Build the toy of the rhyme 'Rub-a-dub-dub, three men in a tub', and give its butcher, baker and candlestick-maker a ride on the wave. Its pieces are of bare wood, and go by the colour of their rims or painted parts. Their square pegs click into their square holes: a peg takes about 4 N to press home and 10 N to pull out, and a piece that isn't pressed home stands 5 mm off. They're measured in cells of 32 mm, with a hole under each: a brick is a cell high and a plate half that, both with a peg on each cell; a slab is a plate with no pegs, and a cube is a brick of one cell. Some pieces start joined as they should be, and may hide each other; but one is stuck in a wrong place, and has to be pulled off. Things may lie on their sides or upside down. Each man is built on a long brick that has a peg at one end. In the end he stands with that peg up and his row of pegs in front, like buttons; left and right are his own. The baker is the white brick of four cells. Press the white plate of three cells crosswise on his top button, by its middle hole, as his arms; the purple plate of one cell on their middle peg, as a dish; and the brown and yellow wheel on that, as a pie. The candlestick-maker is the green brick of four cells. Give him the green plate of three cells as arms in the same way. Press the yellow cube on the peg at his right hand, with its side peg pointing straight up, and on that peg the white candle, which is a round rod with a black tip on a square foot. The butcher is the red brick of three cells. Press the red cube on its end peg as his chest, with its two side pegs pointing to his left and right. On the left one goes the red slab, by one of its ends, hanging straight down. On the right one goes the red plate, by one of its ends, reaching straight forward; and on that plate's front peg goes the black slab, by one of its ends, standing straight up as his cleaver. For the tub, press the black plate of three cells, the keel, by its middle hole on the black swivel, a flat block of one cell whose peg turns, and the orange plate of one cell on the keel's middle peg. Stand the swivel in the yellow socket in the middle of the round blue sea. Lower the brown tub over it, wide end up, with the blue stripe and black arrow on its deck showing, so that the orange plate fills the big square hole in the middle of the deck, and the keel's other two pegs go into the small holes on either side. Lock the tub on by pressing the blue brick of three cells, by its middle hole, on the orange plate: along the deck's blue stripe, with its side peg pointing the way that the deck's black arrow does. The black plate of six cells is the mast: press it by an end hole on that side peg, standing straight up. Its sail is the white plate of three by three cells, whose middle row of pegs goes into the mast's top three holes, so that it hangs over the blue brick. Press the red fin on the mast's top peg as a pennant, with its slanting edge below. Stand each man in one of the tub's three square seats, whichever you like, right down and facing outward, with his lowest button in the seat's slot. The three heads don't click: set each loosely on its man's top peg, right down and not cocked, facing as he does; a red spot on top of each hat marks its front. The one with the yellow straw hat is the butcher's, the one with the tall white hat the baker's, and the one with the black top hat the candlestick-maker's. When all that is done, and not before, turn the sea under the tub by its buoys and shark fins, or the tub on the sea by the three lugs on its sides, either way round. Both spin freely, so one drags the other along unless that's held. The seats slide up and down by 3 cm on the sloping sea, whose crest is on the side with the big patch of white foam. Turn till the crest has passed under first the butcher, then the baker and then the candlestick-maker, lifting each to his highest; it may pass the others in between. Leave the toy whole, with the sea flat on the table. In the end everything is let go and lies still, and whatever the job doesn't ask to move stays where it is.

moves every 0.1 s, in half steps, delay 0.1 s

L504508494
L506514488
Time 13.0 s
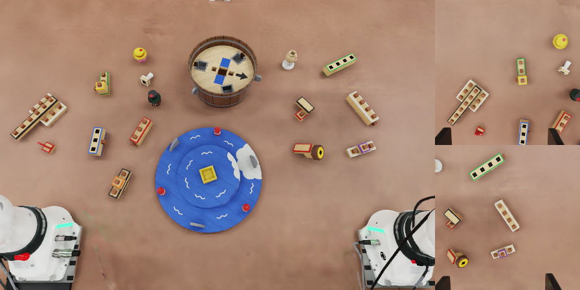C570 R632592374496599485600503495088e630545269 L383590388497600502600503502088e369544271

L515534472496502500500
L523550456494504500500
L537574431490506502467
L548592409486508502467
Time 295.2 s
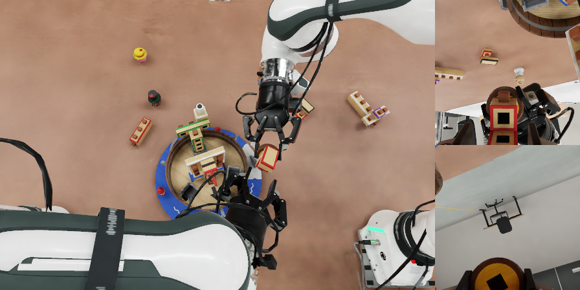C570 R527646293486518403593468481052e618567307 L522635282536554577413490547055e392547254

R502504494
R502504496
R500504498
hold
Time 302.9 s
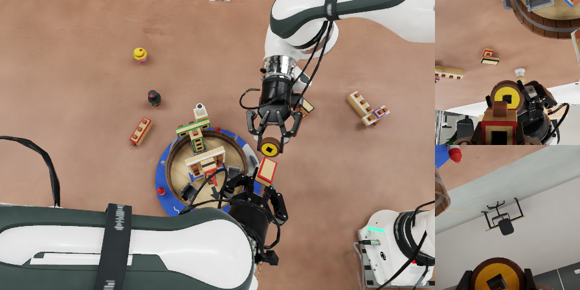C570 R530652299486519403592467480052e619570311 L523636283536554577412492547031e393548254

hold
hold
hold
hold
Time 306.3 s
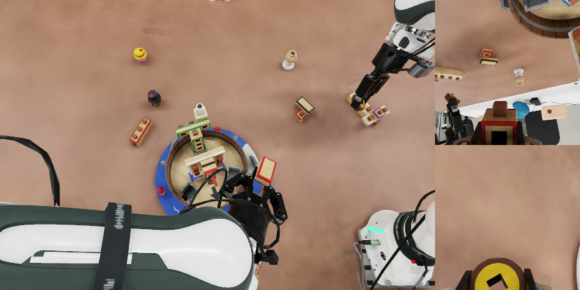C570 R606676344473582449423450461052e631549282 L523636283535554577412491547031e393548254

R587528532503548446490
R564522521501536462490
R544518515501528472490
R532518511502522480490
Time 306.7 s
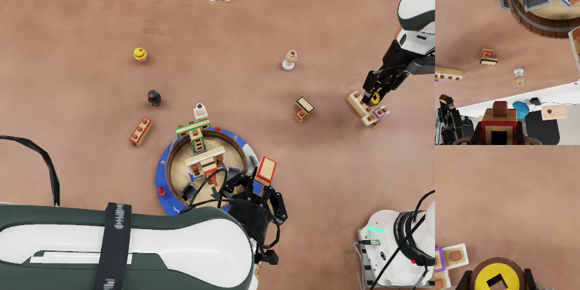C570 R618679349485588454407472478052e631549282 L523636283535554577412491547031e393548254

R528518513500520482490
R528518513500518484490
R526520515500518482490
R522520520500518482490
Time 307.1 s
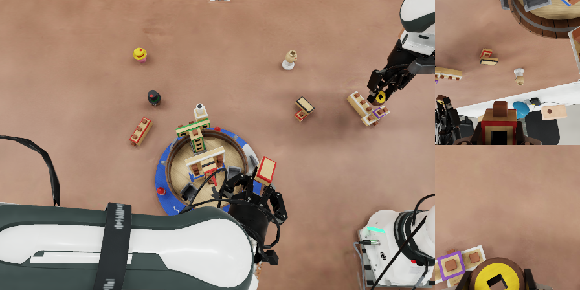C570 R624679350489589455404479483052e630549282 L523636283535554577412491547031e393548254

R520522522502520482490
R523526528502522482490
R531528529502524480490
R541532535500524478490
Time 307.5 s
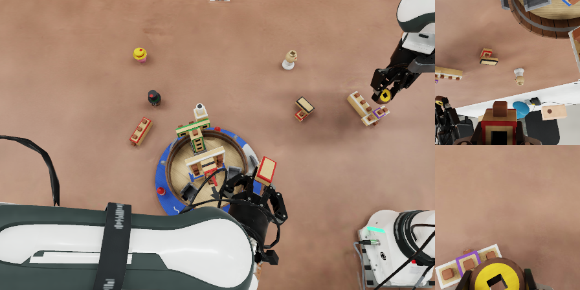C570 R628680351493590456402487488052e623550283 L523636283535554577412491547031e393548254

R551534539500526476490
R547532537500522478490
R541528531500520482490
R524522522500516488490
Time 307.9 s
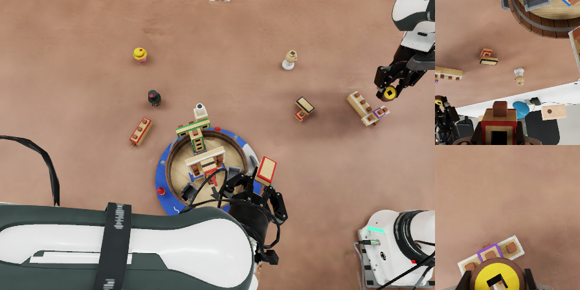C570 R634682355498590457400496495052e615553287 L523636283535554577412491547031e393548254

R510516516502514492490e460522521
R502512510502512496490e468516513
R500508508502510496490
R500510506500508498490
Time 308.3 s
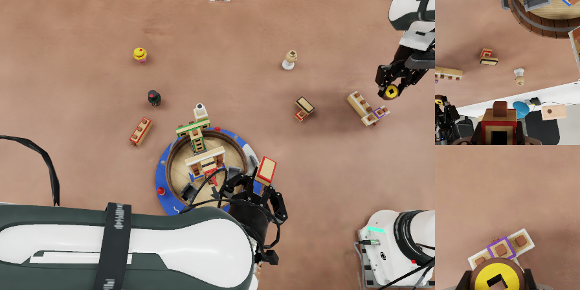C570 R636683357501590457400499497052e611555289 L523636283535554577412491547031e393548254

R502510504500508500490
R504510504500508498490
R504506502
R502504502
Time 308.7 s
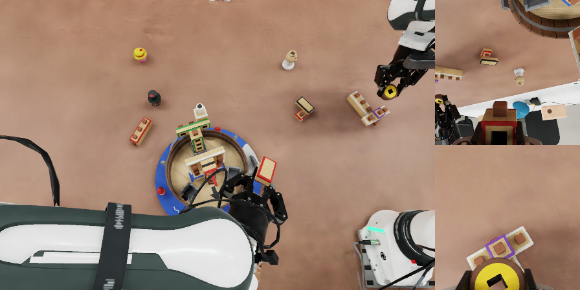C570 R636684357500590457400500500052e610556290 L523636283535554577412491547031e393548254

hold
hold
hold
hold
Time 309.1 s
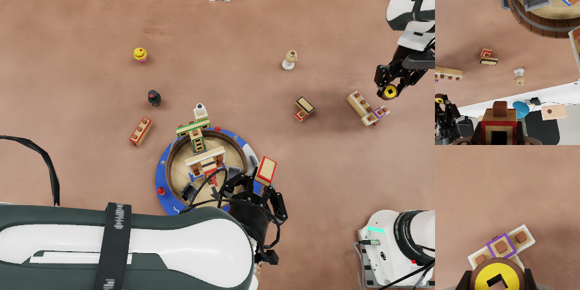C570 R637685357500590457400501501052e609556290 L523636283535554577412491547031e393548254

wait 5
R498496492496500502490
R498494486492500502490
R499490472482500502490
R499486462472498501490e453534529
R503486456462498501490e437554547
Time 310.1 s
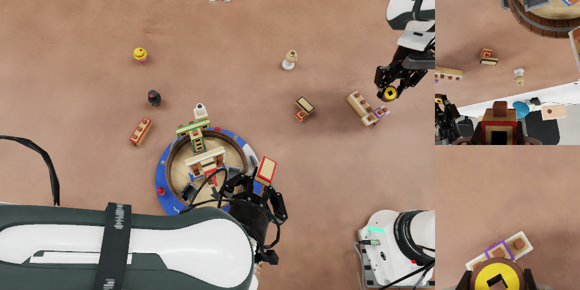C570 R635683353498587451400499502052e607558291 L523636283535554577412491547031e393548254

R509492458456496499490
R513506466458492497490
R515518472462492497490
R516532482472494501490e437584561
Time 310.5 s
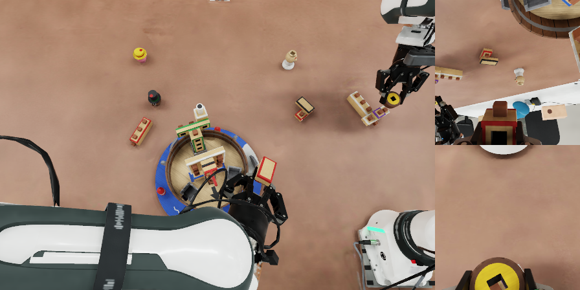C570 R635681347499578437400501503052e602563296 L523636283535554577412491547031e393548254

R514540492480496502490e445580553
R516538498486496504490
R518534500492494502490
R512526500494494502490e464550523
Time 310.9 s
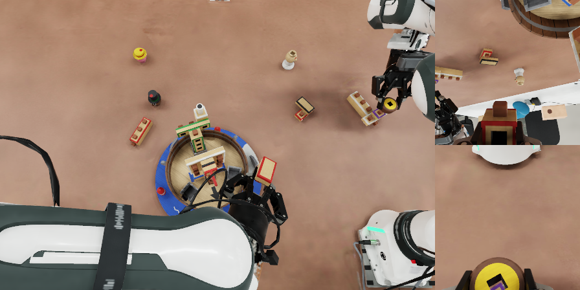C570 R635686345499572430400502502052e595571302 L523636283535554577412491547031e393548254

R510522500496496504490e466544519
R508516500496496504490
R510516500496496504490
R510518498496496504490
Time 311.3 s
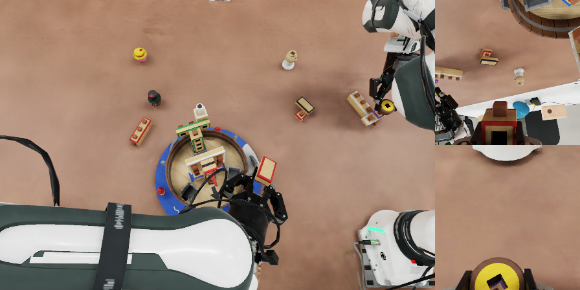C570 R635689346499571430400501502052e591576304 L523636283535554577412491547031e393548254

R510514498498496504490e470538511
R510510496498496504490e474534509
R512506496496496502490
R512504496496494502490
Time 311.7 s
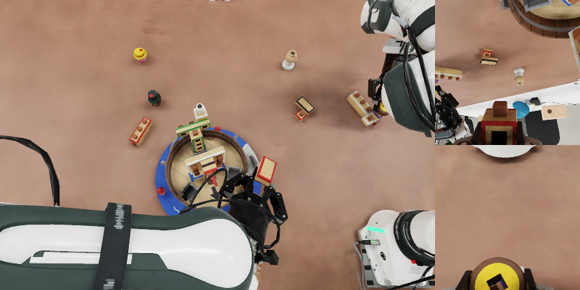C570 R635691346499571430400501503052e589579305 L523636283535554577412491547031e393548254

R510504496496496502490
R510504496498496504490
R510502496
R508502496
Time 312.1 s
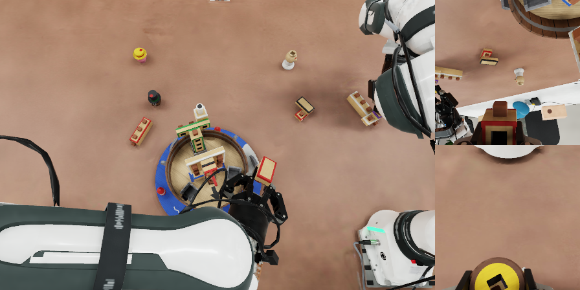C570 R636691346500571429400501501052e587581305 L523636283535554577412491547031e393548254

hold
hold
hold
hold
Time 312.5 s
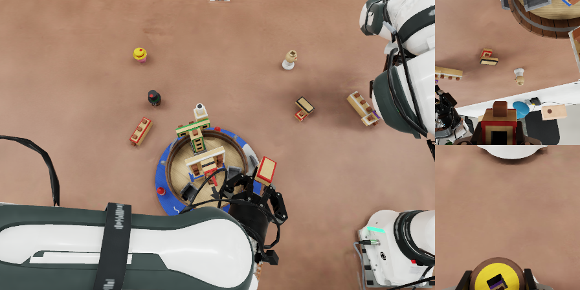C570 R637691345500570429400500500052e587582305 L523636283535554577412491547031e393548254

hold
R498504500
R496510500
R498512500
R498514500e484522504
R500514500e482526504
R502510500
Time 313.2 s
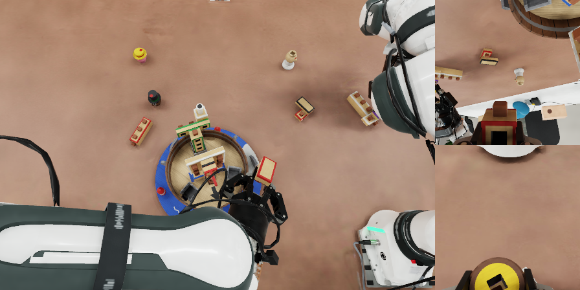C570 R636692345498571429400499501052e586582305 L523636283535554577412491547031e393548254

R506506500
R504504500
hold
Re484520500
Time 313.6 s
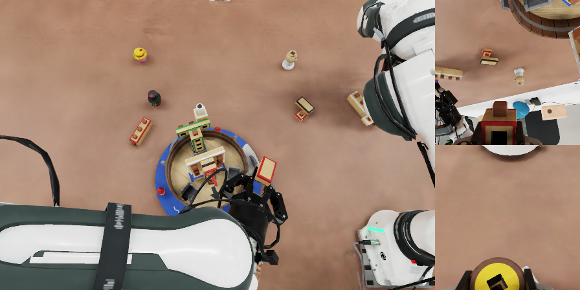C570 R636694345499570429400500500052e584585306 L523636283535554577412491547031e393548254

R502500500e484520500
R502502500
R504506500
R500508498
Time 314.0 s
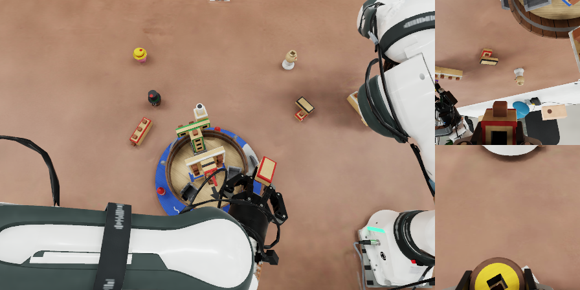C570 R636693345499571429400499500052e583587306 L523636283535554577412491547031e393548254

R500506500
hold
R498504500e492512500
Re490514500
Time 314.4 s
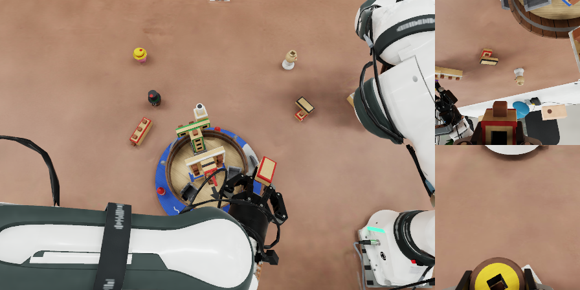C570 R637694345500570429400500500052e582588306 L523636283535554577412491547031e393548254

R500504498
R502504498
R500506498
R500508498
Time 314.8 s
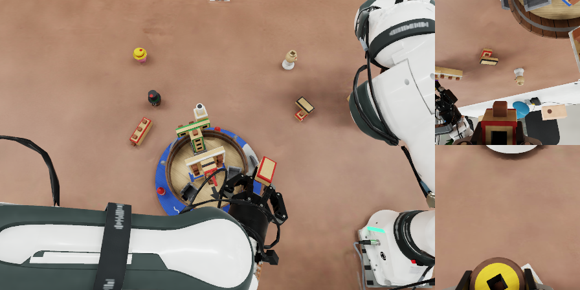C570 R637695345500570429400500500052e581590306 L523636283535554577412491547031e393548254

R500504498
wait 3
R500508498
R500512500
R500518500
R500524500
R500522500
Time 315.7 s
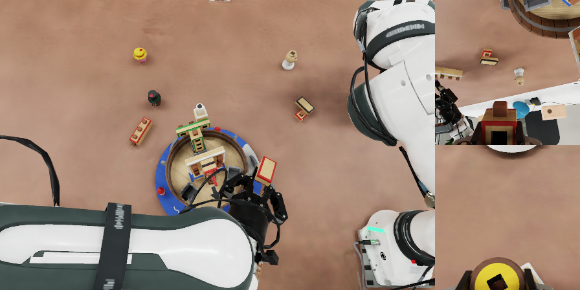C570 R637696345500570429400500500052e580591306 L523636283535554577412491547031e393548254

R500526500
R500528500e494518506
R500526500e496516504
R502524500
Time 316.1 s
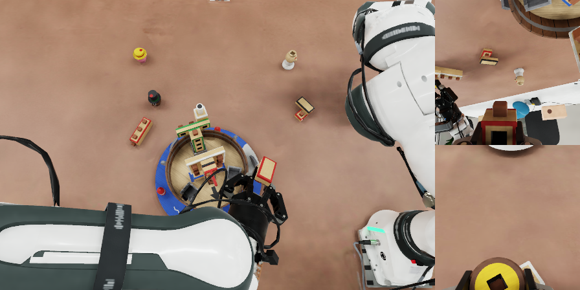C570 R636697345500570429400500500052e580592306 L523636283535554577412491547031e393548254

R502524500
R502524500
R502524500
R502524500
R502524500
R502524500
R502524500
R502524500
R502524500
R502524500
R502524500
R502526500
R502530500502500500490
R502530500
R502530500
R502530500
R502530500
R502530500
R502530500
R502530500
R502530500
R502530500
R502530500
R502530500
R502530500
R502530500
R502530500504498500490
R504532500506496502490
R504534500510494502490
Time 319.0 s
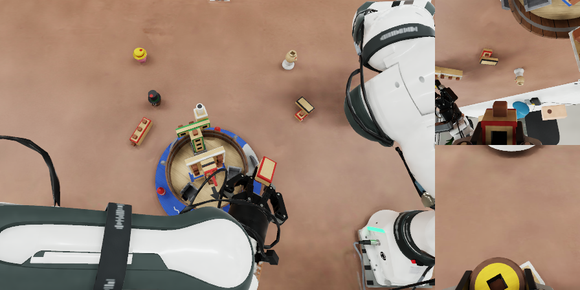C570 R636697345500570429400500500052e580592306 L523636283535554577412491547031e393548254

R504534500512492504490
R504534500510496504490
R502534500506502504490
R502534500504506504490
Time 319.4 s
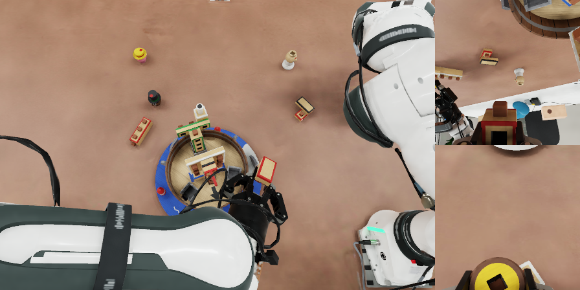C570 R637697345501571429400498498052e579592306 L523636283535554577412491547031e393548254

R500534500500510504490
R500534498498512504490
R500534498496516504490
R500534498496510500490
